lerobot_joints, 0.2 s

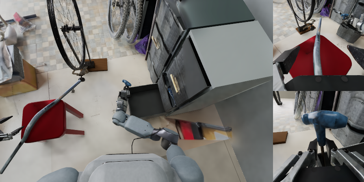R joints -39 83 -41 74 39 2 71, 568 2 251, 93 -20 -30, -17 -98 12, 19. L joints 11 26 66 -73 -91 -22 75, 265 604 491, 68 -55 -49, -56 -82 13, 101. Camera 151 4 1300, 33 -7 -94, -3 -100 6
{"right_j1.pos": -38.9, "right_j2.pos": 83.4, "right_j3.pos": -40.9, "right_j4.pos": 73.8, "right_j5.pos": 39.1, "right_j6.pos": 1.9, "right_j7.pos": 71.0, "right_grip.pos": 19, "left_j1.pos": 11.4, "left_j2.pos": 25.7, "left_j3.pos": 66.3, "left_j4.pos": -73.3, "left_j5.pos": -90.6, "left_j6.pos": -21.6, "left_j7.pos": 74.6, "left_grip.pos": 100}

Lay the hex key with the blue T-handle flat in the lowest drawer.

{"right_j1.pos": -39.5, "right_j2.pos": 81.5, "right_j3.pos": -40.6, "right_j4.pos": 77.7, "right_j5.pos": 39.2, "right_j6.pos": 0.5, "right_j7.pos": 72.2, "right_grip.pos": 0, "left_j1.pos": 11.4, "left_j2.pos": 25.7, "left_j3.pos": 66.3, "left_j4.pos": -73.3, "left_j5.pos": -90.6, "left_j6.pos": -21.6, "left_j7.pos": 74.6, "left_grip.pos": 100}
